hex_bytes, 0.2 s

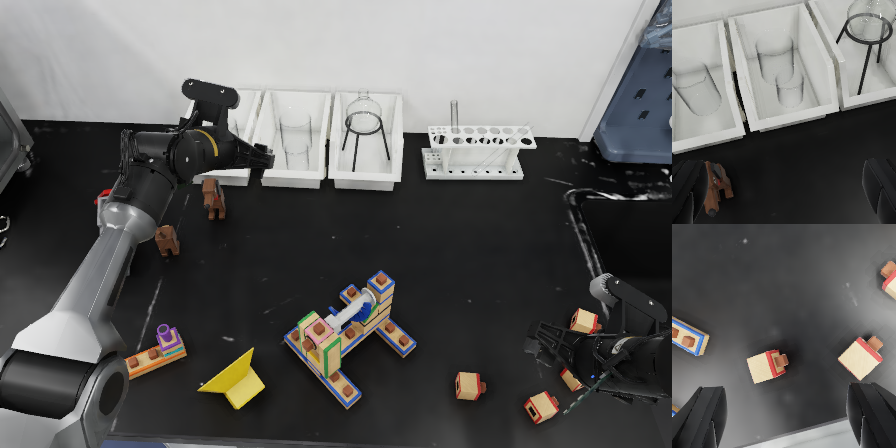R 286 589 271, -16 88 44, 88 33 -35, 56. L -154 499 583, 21 59 78, 95 6 -30, 77. Camera 766, 0 76 65, 100 0 0

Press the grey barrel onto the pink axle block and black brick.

8008008008008008006D779F6A581288B8057A7363
